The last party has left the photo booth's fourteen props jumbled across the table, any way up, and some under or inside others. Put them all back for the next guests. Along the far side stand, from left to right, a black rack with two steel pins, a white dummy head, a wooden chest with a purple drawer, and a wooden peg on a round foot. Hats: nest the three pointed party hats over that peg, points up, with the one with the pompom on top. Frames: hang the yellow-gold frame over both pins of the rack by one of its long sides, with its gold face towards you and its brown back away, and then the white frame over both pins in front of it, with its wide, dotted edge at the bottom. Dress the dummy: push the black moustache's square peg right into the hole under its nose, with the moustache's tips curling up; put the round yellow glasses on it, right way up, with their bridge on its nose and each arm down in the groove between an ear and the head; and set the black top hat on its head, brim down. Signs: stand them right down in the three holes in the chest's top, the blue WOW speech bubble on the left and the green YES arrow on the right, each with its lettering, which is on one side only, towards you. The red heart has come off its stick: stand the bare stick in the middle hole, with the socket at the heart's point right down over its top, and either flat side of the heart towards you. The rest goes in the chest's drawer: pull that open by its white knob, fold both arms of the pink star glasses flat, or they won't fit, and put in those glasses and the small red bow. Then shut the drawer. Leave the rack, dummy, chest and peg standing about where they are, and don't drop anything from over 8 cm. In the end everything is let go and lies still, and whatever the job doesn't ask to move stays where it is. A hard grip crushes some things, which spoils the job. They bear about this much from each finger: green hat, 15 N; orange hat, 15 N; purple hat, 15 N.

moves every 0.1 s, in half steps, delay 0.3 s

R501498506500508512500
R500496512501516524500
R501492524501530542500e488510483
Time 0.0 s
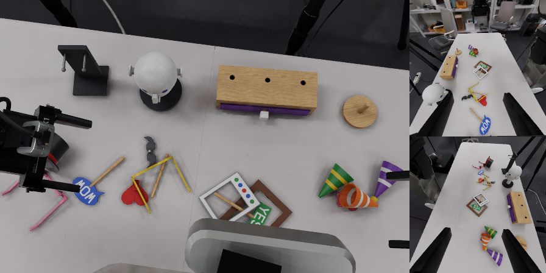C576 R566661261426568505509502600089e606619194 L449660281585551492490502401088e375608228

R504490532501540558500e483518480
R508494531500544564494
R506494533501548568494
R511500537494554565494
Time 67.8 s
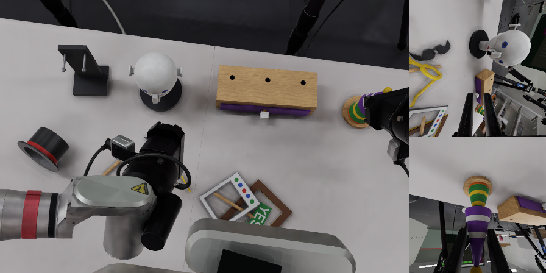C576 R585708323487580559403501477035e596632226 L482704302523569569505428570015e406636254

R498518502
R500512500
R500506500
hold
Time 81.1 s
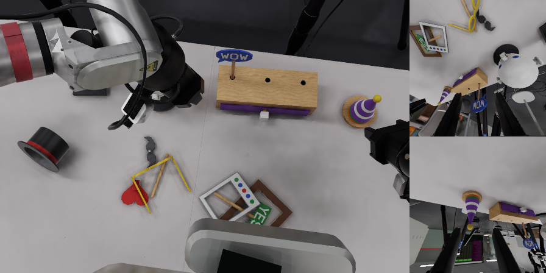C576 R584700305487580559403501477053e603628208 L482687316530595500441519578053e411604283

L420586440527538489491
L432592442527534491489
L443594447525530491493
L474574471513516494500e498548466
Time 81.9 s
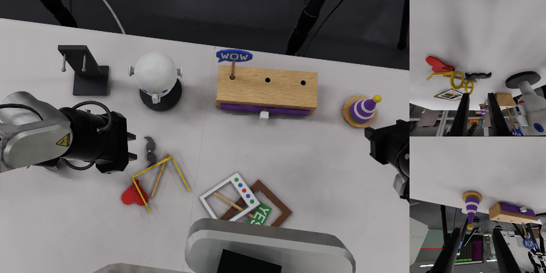C576 R584700305487580559403501477053e603628208 L460718298546588505489500599030e394616264

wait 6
L504508501
L508518501
L518534500
L522548499
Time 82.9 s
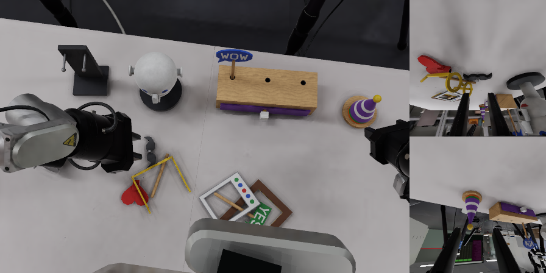C576 R584700305487580559403501477053e603628208 L460719298546588506488500599030e396619264

L520542498
L514530498
L510518501
L506510499
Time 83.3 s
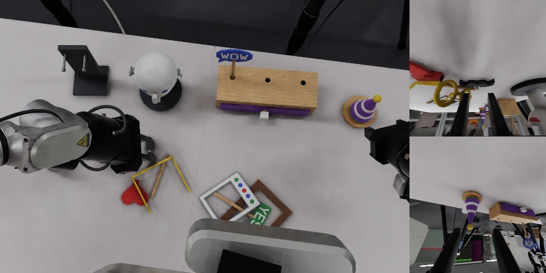C576 R584700305487580559403501477053e603628208 L464727299547588506488499599030e401624264

L502504500498500500470
L500502500498500500470
L500500500500500500485
hold
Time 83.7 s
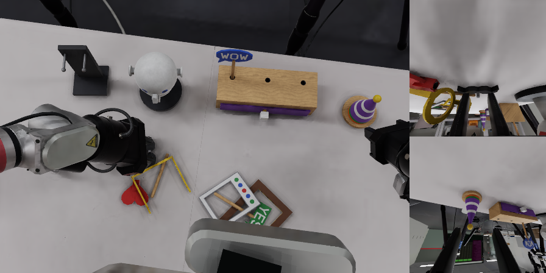C576 R584700305487580559403501477053e603628208 L465730299546588505488500599016e403627264

hold
hold
hold
hold
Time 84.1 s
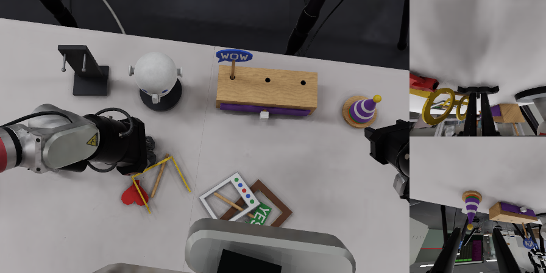C576 R584700305487580559403501477053e603628208 L465730299547588505488500599005e403626264

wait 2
L500490504
L501480508
L504460516
L505446522500498500496
L528432529491486491496
L548426530480474482496
L569420536470458473496
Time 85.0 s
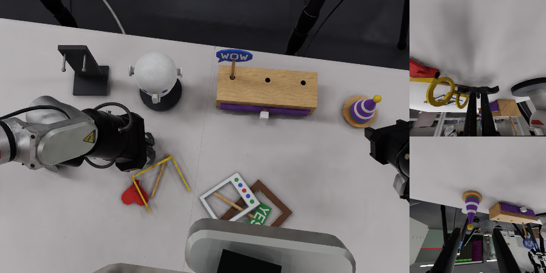C576 R584700305487580559403501477053e603628208 L466722301546588506487501599005e401623266

L579420534464450470496
L585426532462448469496
L587430531462446467496
L578432528461444465496
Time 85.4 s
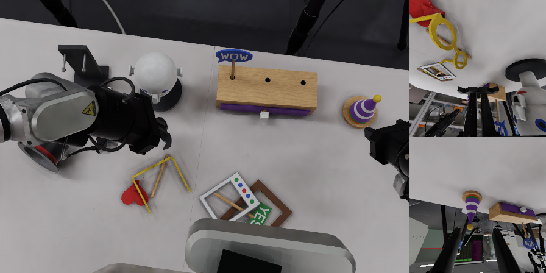C576 R584700305487580559403501477053e603628208 L478707308560580503461526588005e401620269

L574432525461442465496
L559438519461442465496
L546442514461442463496e493506489
L526454511464446466496e487496492
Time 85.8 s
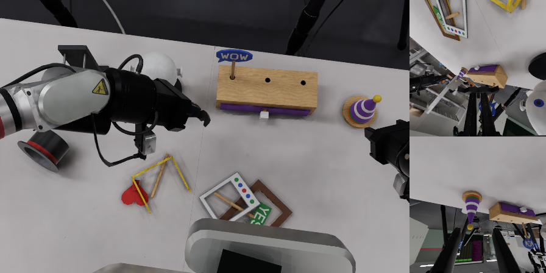C576 R584700305487580559403501477053e603628208 L496690315577562513440565546005e403620269

L513458506470450470496
L502464502470452471496
L496466499472454473496
L481470496468446470496
